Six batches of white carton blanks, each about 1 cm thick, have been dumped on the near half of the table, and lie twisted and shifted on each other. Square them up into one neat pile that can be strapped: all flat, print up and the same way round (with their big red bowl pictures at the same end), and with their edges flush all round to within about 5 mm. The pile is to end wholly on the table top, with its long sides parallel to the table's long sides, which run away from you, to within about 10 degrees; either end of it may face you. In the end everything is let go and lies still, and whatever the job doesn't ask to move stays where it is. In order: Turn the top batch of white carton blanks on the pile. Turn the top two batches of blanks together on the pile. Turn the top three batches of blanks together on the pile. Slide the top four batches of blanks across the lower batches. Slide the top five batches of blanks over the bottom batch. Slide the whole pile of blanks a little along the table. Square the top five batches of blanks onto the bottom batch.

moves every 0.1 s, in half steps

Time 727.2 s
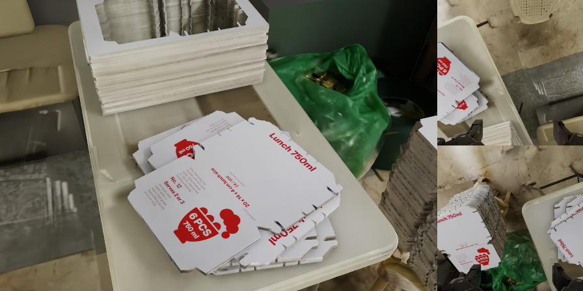C545 R605583345502589546400499504087 L419584352499589546400497503087

R481512525498500500483 L516510497500488496482
R462524550496500500483 L532520494500476494482
R423546596490502502483 L565544487501452488482
R391566637488502501490 L591564482499430482490
R366582666484504501491 L611582479499412478491
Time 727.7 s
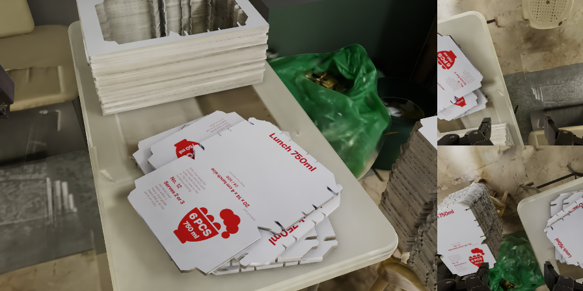C545 R598588354501590543400499505070 L426589351495589545401502486069

R351592685484504501500 L623594478499400474500
R345598689482504501500 L627600476499394474500
R343602689482504501500 L629604474499390472500
R345606683482504501500 L629608474499386472500
R349608679482504501500 L627612474499384470500
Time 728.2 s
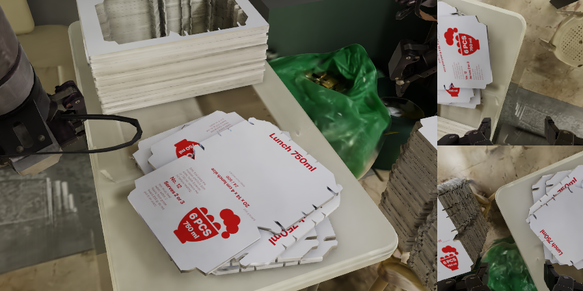C545 R576603382501594534400499507070 L444602348486591538422514439069

R358610671480504501500 L623614474501382470500
R364612664480504501500 L617614474501380470500
R370612656480504501500 L611616473499382470500
R377614648480504501500 L605614475499384472500
R383614641480504501500 L597614477499386472500
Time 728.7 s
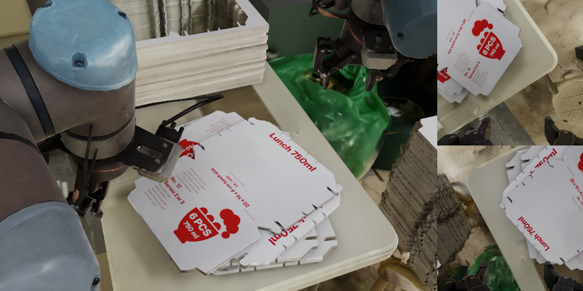C545 R558617405501597525400499509070 L460618344480594529468522408069

R390616633480504501500 L593614478499388472500
R396618625480504501500 L587614480499388472500
R402618617480504501500 L583614482499388472500
R409618610480504501500 L577616484497388470500
R415618602480504501500 L573616485497388470500
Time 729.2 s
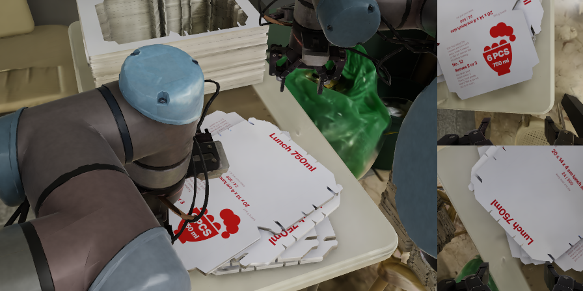C545 R542634424501599515401499511070 L473635341481597517528522407069

R421620594480504501500 L567616485497388470500
R426620587480504501500 L561618487497388472500
R432622579480504501500 L555618489499388472500
R439622571480504501500 L551618488499390472500
R447618562482504501500 L543614490499394472500
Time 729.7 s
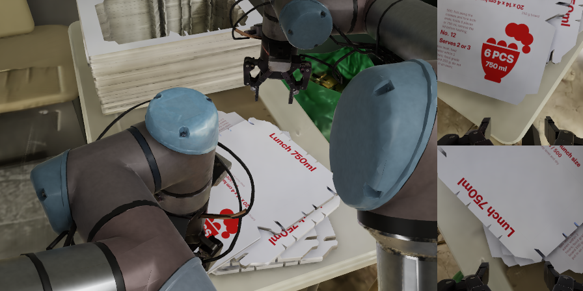C545 R530654439500600503401500514070 L484654339491599507581511443069

R453612552482504503500 L536608492499400474500
R464592538486504501500 L528590493499418478500
R473574529488502501500 L520572495499434482500
R483550517492502502500 L512548497499456488500
R490530510 L506528498498474494500
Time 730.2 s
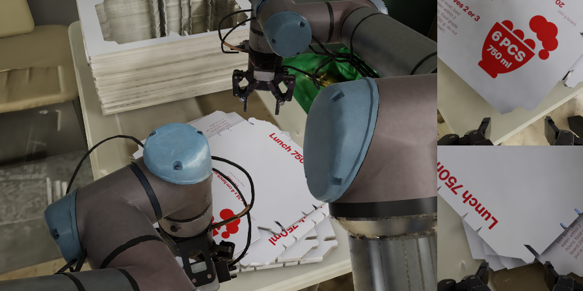C545 R526667444499600496401500515070 L488667338500600505598501480069

R494518506 L502516500498486496500
R496510502 L500508500500494498500
R496506502 L500504500
hold
hold
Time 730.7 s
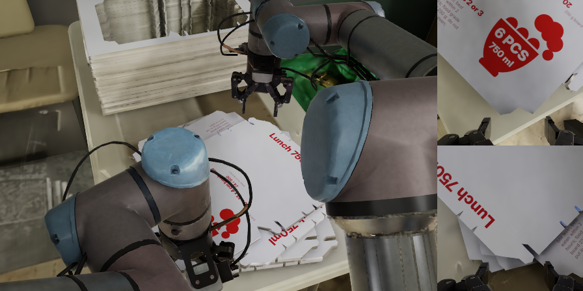C545 R525669445499600495401500516070 L488668338501600505599500484069

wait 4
R502508498 L498514502
R502520498 L498528502498500502500
R502526498 L498534502
R502528500 L498534502
R499522488502498498500 L499528514
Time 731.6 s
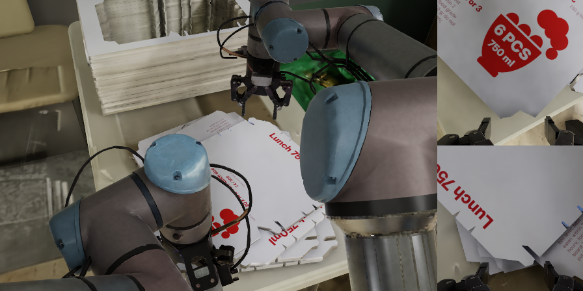C545 R525671445499600495401500516070 L488671339500600504599500484069

R497516476 L503520526500498500500
R495510474 L505512526
R493500476 L507504526
R495496484 L507496518
R496496490 L505490514
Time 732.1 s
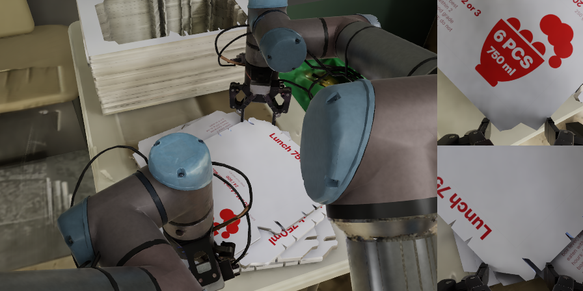C545 R524673442500600496401500515070 L488673342500600504599500485069

R510496492500506500500 L493490516502506498500
R523498489498512500500 L481490519502512498500
R549498484498526502500 L460494532502526498500
R569498477498538502500 L444496545500538498500
R586498468500548502500 L431496559500548498500
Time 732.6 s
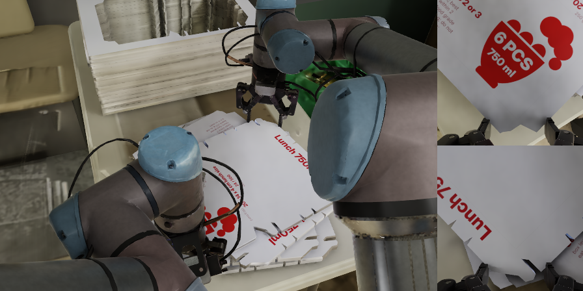C545 R529673440499600496403500524071 L484673345500600504597501476069

R594498462500556502500 L423496568500556498500
R596498455500560500500 L422496578500558498500
R597498447500560500500 L424494586502560498500
R593498440500562500500 L427494595502562498500
R589498434500562500500 L431492599502562498500
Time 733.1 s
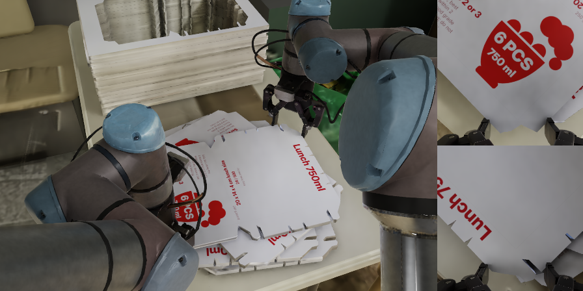C545 R544673434498600496415500552071 L472673356502600503585500448069

R584498428500562502500 L437492605502562498500
R578498424500562502500 L441494609502562498500
R570498419500562502500 L449494614500562498500
R564496415500562502500 L452496616500562498500
R556496413500562502500 L460496620500562498500
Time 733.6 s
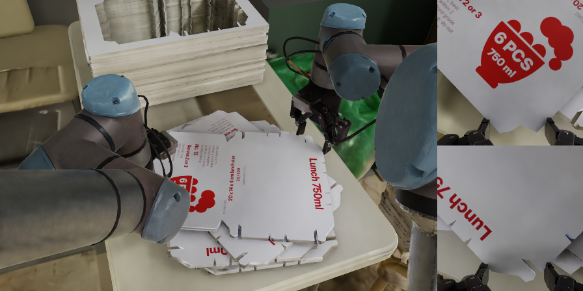C545 R555673424497600497433500575071 L464673370503600502566500425069

R550496408500562502500 L466496623500562498500
R545496406500562500500 L474496625500562498500
R539498404500562500500 L482496625500562498500
R531498401502562500500 L490498628500562498500
R523498401502562500500 L496498628500562498500
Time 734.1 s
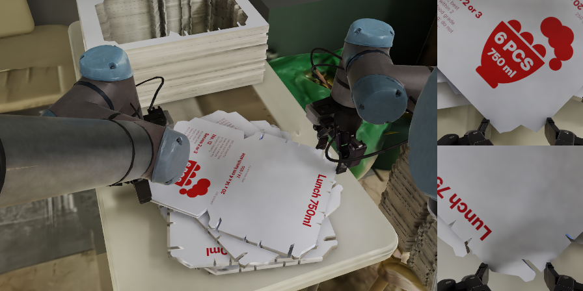C545 R563673408496600498464500593071 L459672390503600501536500407069

R515498399502562502500 L504498628500562498500
R509496400502562502500 L510498629500562498500
R501496404502558502500 L516498621500560498500
R494496410502556502500 L523498615500556498500
R491496428500546502500 L522500593500546498500
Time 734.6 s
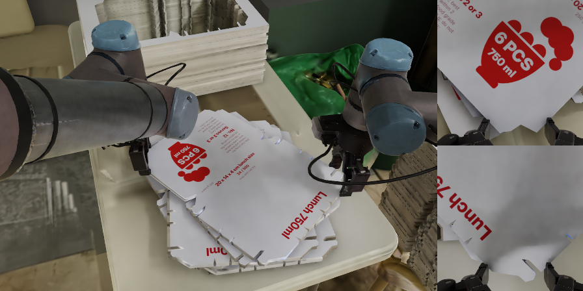C545 R564673393496600500495500600071 L460672409504600500505500400069

R489496443500536502500 L523500573500536498500
R492498464500524500500 L518502549500524498500
R493498478500514500500 L513502529500514498500
R495500488500508500500 L507502514500508498500
R496502494 L504502506
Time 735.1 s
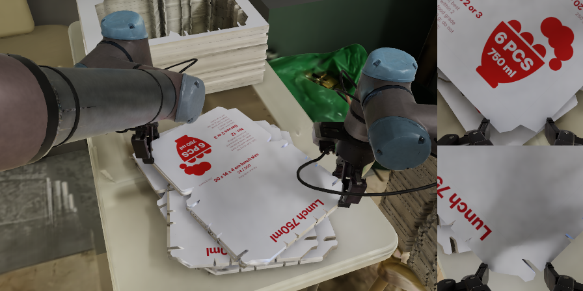C545 R563673388496600500507500600071 L461673416504600499493500400069

R514500495 L486500505
R532498494 L468496506
R532498496 L468498506
R530498495 L472498507
R516508497 L484510503
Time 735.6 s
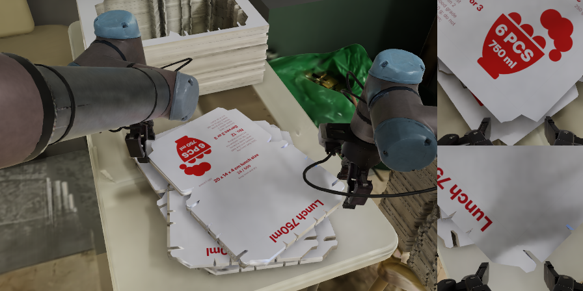C545 R566674387496600500508500600070 L459673416504600499492500400069

R506518498 L494522500
R500518500 L498522500
R500516500 L498520498
R500512500 L500512498
R500506498 L500506500
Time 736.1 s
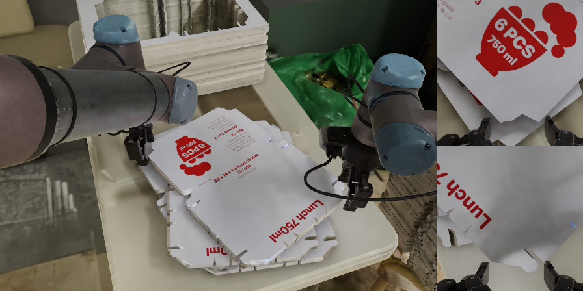C545 R567676387496600500508500600070 L458675417504600500492500400069

L500504500
hold
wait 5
R488500505500498500500 L510500496500496502500
R474500509502492500500 L520502491500492502500
R472500509502492500500 L524502491500492500500
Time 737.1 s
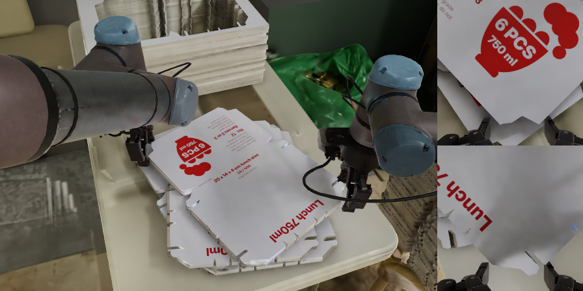C545 R566676387496600500507500600070 L459676416504600499493500400069

R472500507502494500500 L524502491
R480498499502506500500 L518502501500508500500
R486496491502518500500 L514502511500520500500
R490494494500514500500 L510496508500516500500
R492492496500506500500 L510492506500508500500
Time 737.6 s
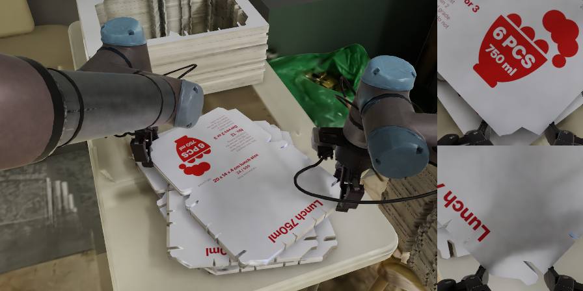C545 R563676387496600501510499600070 L461676416504600499491500400069

R490494490500504500500 L510494508500506500500
R489494481500506500500 L511494515500508500500
R480496459500518500500 L517496531500520500500
R471496439500530500500 L522498545500532500500
R462498422502540502500 L529500557500542498500
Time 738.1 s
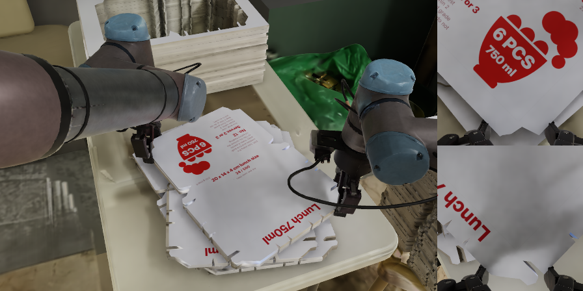C545 R561675382496600501518500598071 L462676420504600499483499401069

R454498412502546502500 L535500564500548498500
R446498407502548502500 L543500566500550498500
R442498407500550502500 L547498566500552498500
R436498409500552502500 L553498565500552500500
R432500411500552500500 L559498563500552500500
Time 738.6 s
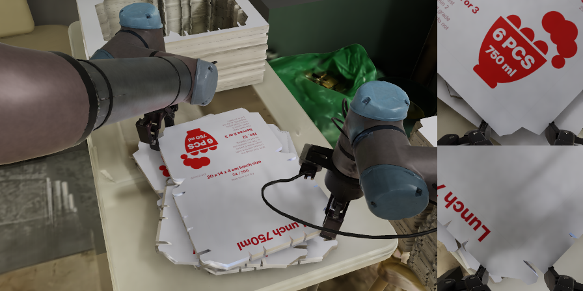C545 R554675369496600502542500591071 L467676430504600498459499409069

R432498417500550500500 L559498555500550500500
R432498425502546500500 L560500549500548500500
R441498441502538500500 L552500539500540498500
R450498456502530500500 L545502528500532498500
R465498472502520502500 L533502518500522498500
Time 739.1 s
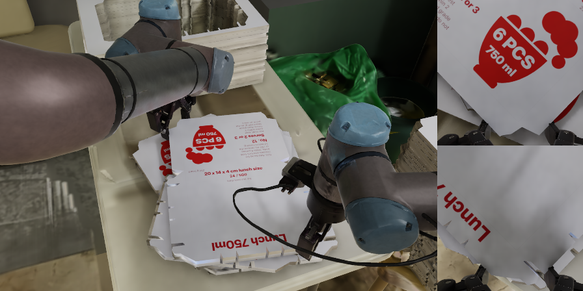C545 R545675358497600503561499579071 L474676437503600497439500420069

R479500483500512502500 L526502507498514500500
R486502489 L516504503498508500500
R492504492 L510504500
R507502484 L496502510
R521500473 L481502521
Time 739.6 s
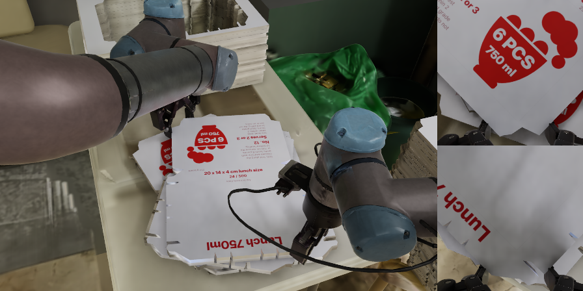C545 R544676356496600503564500576071 L475676438503600496436499423069

R521500475 L481500521
R521500481 L481500519
R512510493 L489510512
R506520500 L498520504
R502520502 L500520502
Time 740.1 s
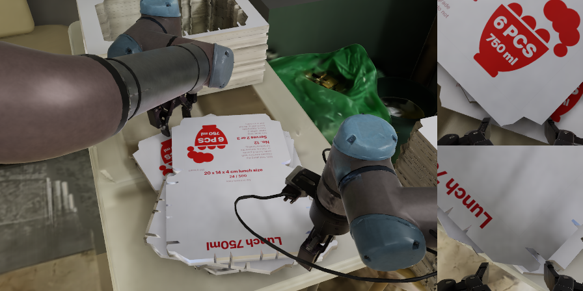C545 R546677354496600503564500576070 L473677440503600496436499423069

R500518502 L502516500
R500512502 L502510500
R500506502 L502506500
hold
hold
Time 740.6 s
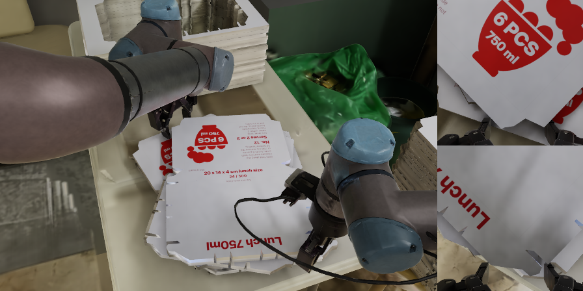C545 R546678354496600503564500576070 L473679441503600496436499423069

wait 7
R500486500 L496486498
R500474502 L494470498502500500500
R493476514500494498500 L503472486502494500500
R485484523500488498500 L511474477502488500500
R483492523500488498500 L513486475502490500500
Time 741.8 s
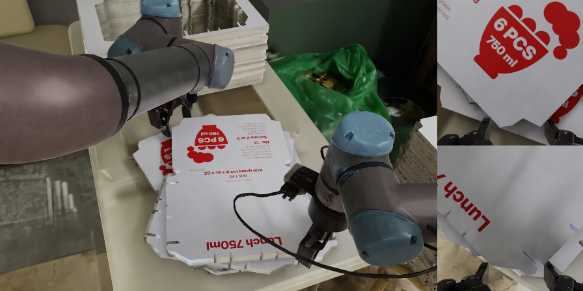C545 R545676355496600503563500578070 L474676439503600497437499422069

R485498519500492500500 L515494479500492500500
R486500507500506500500 L515502489500506500500
R484498497500518500500 L516506499498518500500
R488494499502514500500 L512500501500514500500
R492490504502506500500 L512494499500506498500
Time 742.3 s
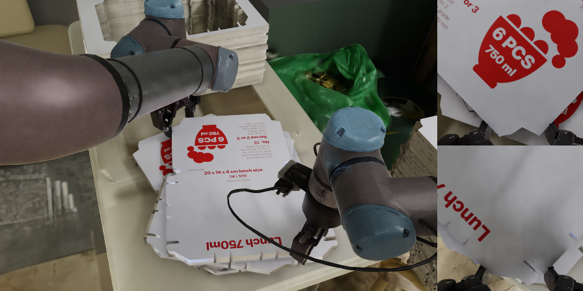C545 R543676356497600503565500576070 L476676438503600497435500424069

R482490495502508500500 L516496503500508498500
R473492487502512500500 L524496507498512498500
R463494480502516500500 L529496513498518498500
R459496476502520502500 L533496514498520498500
R467498482502516502500 L530498509498516498500
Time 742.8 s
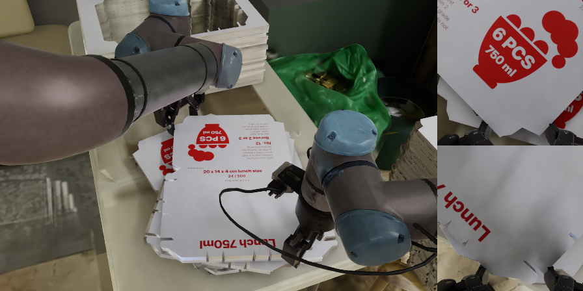C545 R540675354497600503569500572070 L477676440503600497431500427069

R477498489502510502500 L522498505500512500500
R484498495502506500500 L516500501500508500500
R490498500 L510500498
R492496502 L508500496
R494496504 L508500496
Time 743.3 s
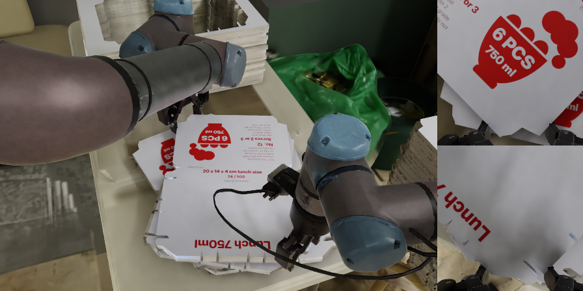C545 R538675352498600503572500569070 L479675441502600497428500431069

R496496504 L506500496
R496496504 L506500496
R496496504 L506500496
R496496504 L506500496
R488496499502504502500 L512500501498506498500
R478496493502510502500 L520498503498510498500
R461496482502518502500 L530498507498518498500
R447496473502526502500 L539500512498526498500
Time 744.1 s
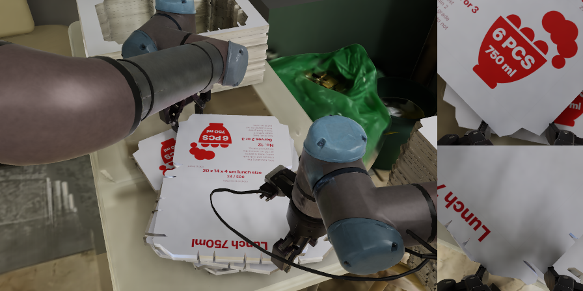C545 R536675351498600503575500566071 L481675442502600497425500434069

R447498473502526502500 L540500510498526500500
R453498478502522500500 L538502508498524500500
R467500486502516500500 L528504503498516500500
R478502493502510500500 L520504499498510500500
R488504495 L512506497
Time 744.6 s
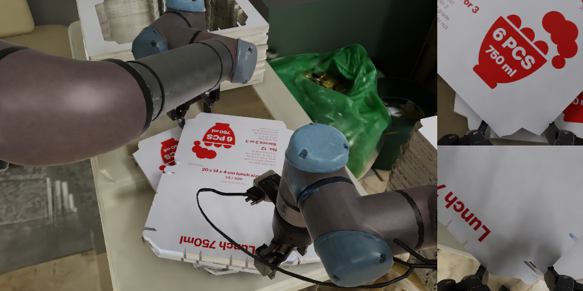C545 R530675348498600503581499558071 L485675443502600497419500442069

R492508498 L508506496
R505504484 L496504510
R515502471 L485502525
R515502471 L485502525
R515500475 L485500523
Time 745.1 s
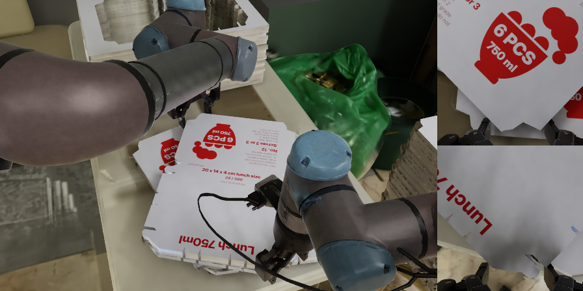C545 R531676345498600504582499557070 L484676445502600496418499443069

R509512488 L489512512
R502522496 L496522504
R500522500 L498522500
R500520500 L498518500
R500514500 L498512498
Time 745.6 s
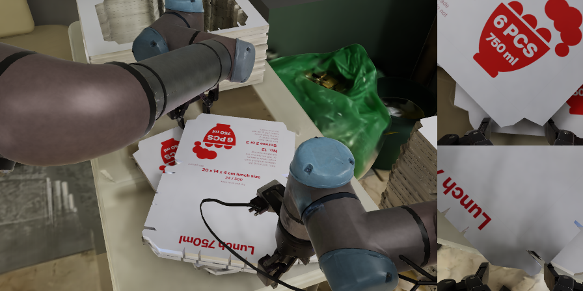C545 R531678345498600504582499557070 L484678446502600496418499443069

R500508498 L498508498
R500504498 L498504498
hold
hold
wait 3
R491500512498496500500 L504496490502498500500
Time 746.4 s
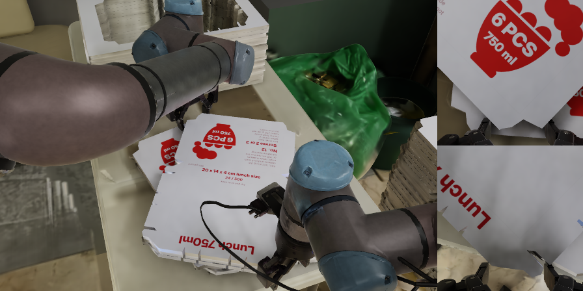C545 R531679344498600504582499557070 L484679446502600496418499442069

R483500525498492500500 L509496480502492500500
R483500529500492500500 L511496479502492500500
R483500525500494500500 L515494481
R483500515500506500500 L517500489500508500500
R482500505500518500500 L518504497500520500500
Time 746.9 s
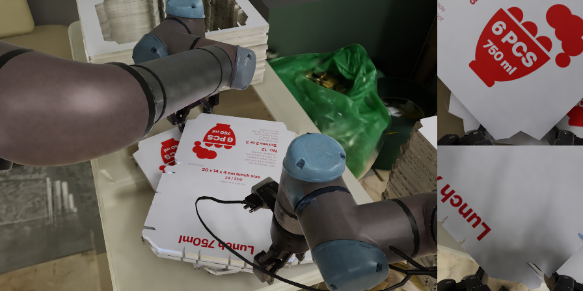C545 R530679347498600503581500559071 L484679444502600496420499441069

R488498505502508502500 L510502498500510500500
R498498510502494502500 L504502494500496500500
R496498508502500502500 L508504496498502500500
R490498504502508502500 L514504499498510500500
R492498506502508502500 L510502496498508500500
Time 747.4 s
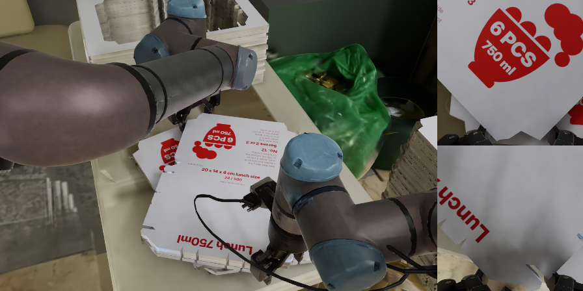C545 R529679347498600503583500556071 L485679444502600496418499443069

R494496508502502500500 L510502494498504500500
R496496508 L508502494
R498498508 L506502494
R498498508 L506502494
R498498508 L506502494
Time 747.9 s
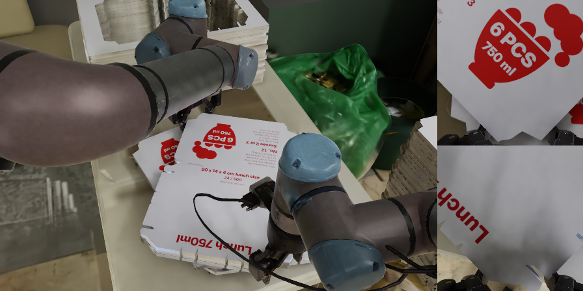C545 R528679347498600503583500556071 L485679444502600496417499444069

R498498508 L506502494
R498498508 L506502494
R498496508 L506502494
R498496508 L506502494
R498494510 L504500494
R500490510504498502500 L504498494500500498500
R499488512 L504496494
R499486512 L504492496
R505488516504494502500 L496492494500494498500
R511492521502490500500 L486492491500490500500
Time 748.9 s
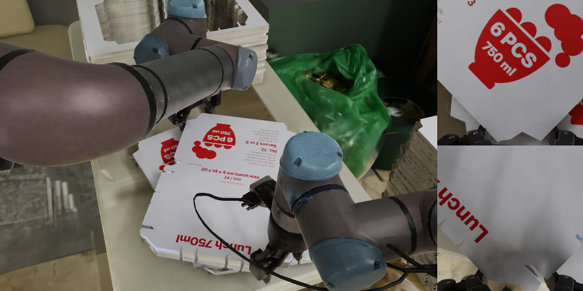C545 R529678347498600503582500557071 L485679444502600496418500443069

R523494531502482500500 L469494488500482500500
R532496542502474500500 L453494484500474500500
R540496552502468500500 L439494481500468500500
R545496558502462500500 L433494477500462498500
R547494564504460500500 L429494473500460498500
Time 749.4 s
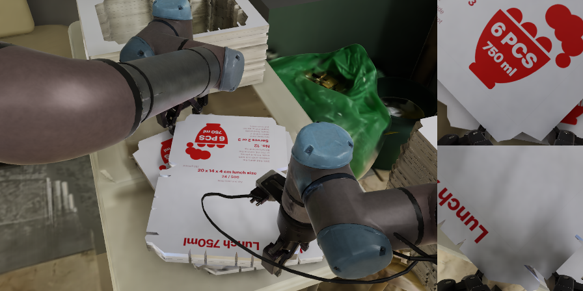C545 R534678352498600502573500568071 L477679442502600497427500432069

R547494568504458500500 L429494469500460498500
R545494572504458502500 L432494465500458498500
R543494574502458502500 L432494463500458498500
R538496578502458502500 L434494461500458498500
R536496580502458502500 L436494459500458498500
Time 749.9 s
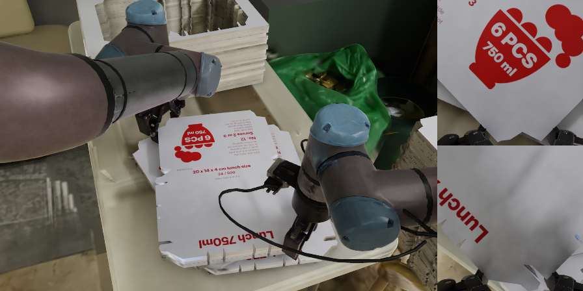C545 R540678361497600502557500582071 L466679437503600498443500418069

R532496578502460500500 L442494459500460498500
R528496575502462500500 L448494459500462498500
R521498563502468500500 L462494464500470500500
R515498553502474500500 L471494471500476500500
R508498536502482502500 L485494479500486500500
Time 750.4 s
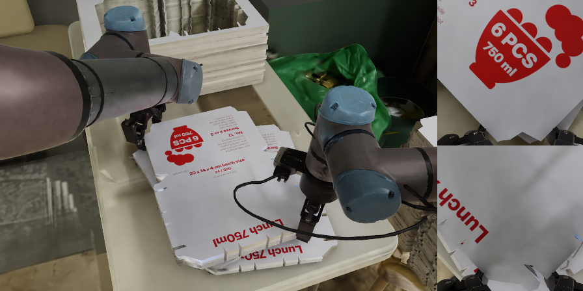C545 R545678371497600501541500591071 L458679431504600498459500409069

R505498526502490502500 L495494488500492498500
R501498518502494502500 L500494494
R497498512 L504494496
R498498510 L506494498
R498498508 L506494498
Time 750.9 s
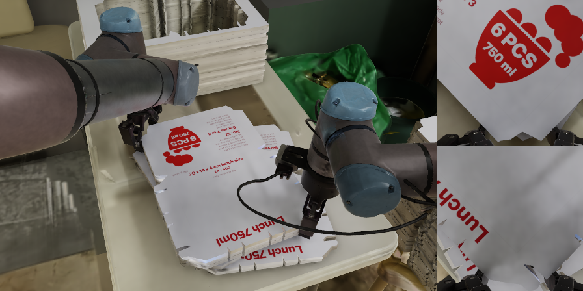C545 R545678372496600501538500593071 L456679430504600498462500407069

R498498508 L506494498
R498496508 L508494500
R499496514502496500500 L502494496500498500500
R501496520502494500500 L498494492500494500500
R504496532502488500500 L491494486500488500500
R508496542502482500500 L483494477500482498500
R510498551502478500500 L479494473502478498500
R510498553502476502500 L477494471502476498500
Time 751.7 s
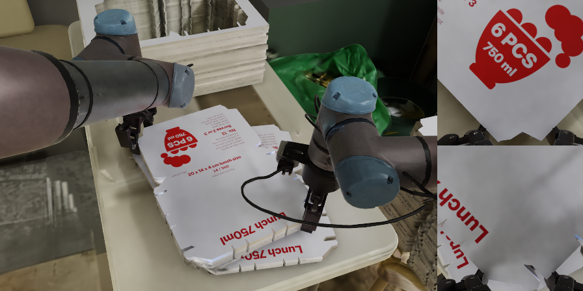C545 R546678376496600501531500595071 L454679428504600498469499405069

R508498546502478502500 L483494475502480498500
R506498540502482502500 L489494479500484498500
R503500528502488502500 L495496486500490498500
R501500520502492500500 L498498490500494498500
R499502512 L500502494
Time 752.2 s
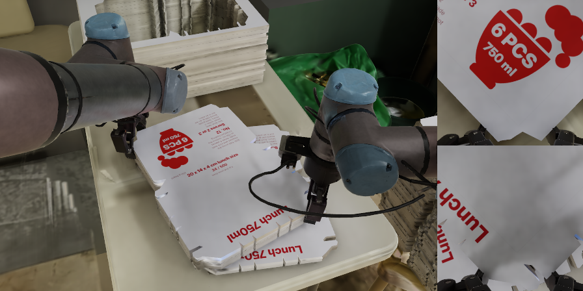C545 R548678381496600501523500597071 L451679425504600499476500403069

R500504506500498500500 L500506496
R516502501 L484504501
R534500496500502500500 L468502506500502500500
R532500496 L468500506
R528502493 L474500507
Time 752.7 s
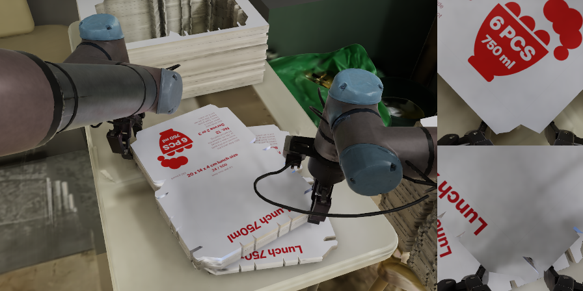C545 R550678381496600501523500597070 L448679425505600499476500403069

R516512497 L488508507
R506524496 L498518506
R502522498 L502518504
R500520498 L502514504
R500514500 L502510502
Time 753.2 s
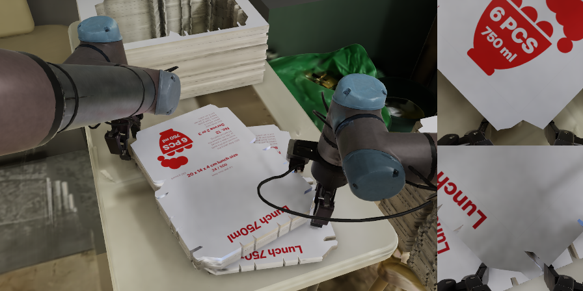C545 R551680380496600501524500597070 L447681426504600499476500403069

R500508500 L502506502
R500506500
hold
hold
hold
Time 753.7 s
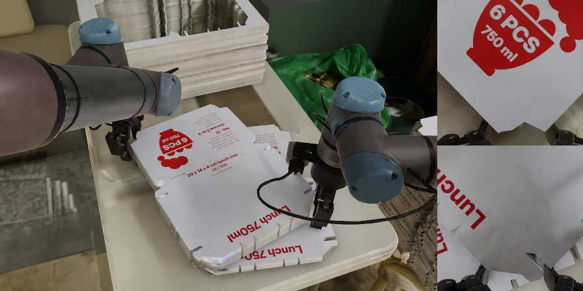C545 R551681380496600501524500597070 L448682426504600499476500403069

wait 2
R488498505500496500500 L512496495500494500500
R476498509500490500500 L525496489500490500500
R473496511500490500500 L527496489500490500500
R475498511500492500500 L525494489500492500500
R482496501500506500500 L518498499500506500500
R484496493500518500500 L514502507500518500500
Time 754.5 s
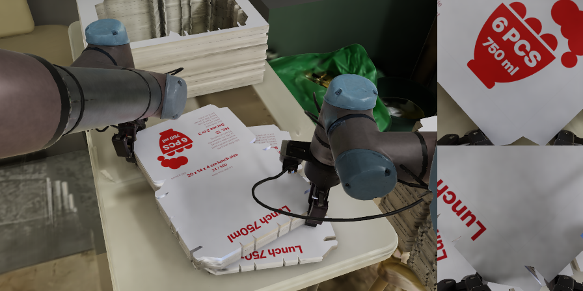C545 R548681381496600501521500598070 L451681425504600499479500402069

R490498494500514500500 L510502506500514500500
R494500496500506500500 L510502502500506498500
R494498500 L508502500
R494498500 L508502498
R494498500 L506500498
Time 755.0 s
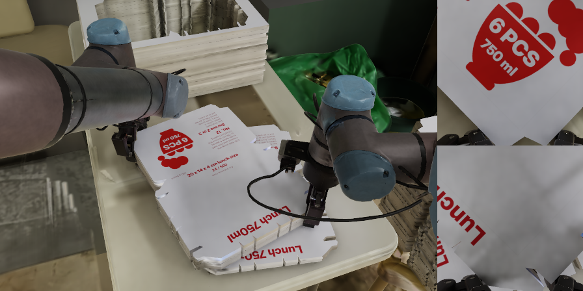C545 R548681381496600501526500597070 L451681425504600499475500403069

R496498500 L506500498
R494498500 L506500498
R494498500 L506500498
R494498500 L506500498
R494498500 L506500498
R494498502 L506498498
R494496504502496502500 L508498496
R494492506 L508494496
R494488508 L508490498
R498488498502502502500 L518490503500504498500
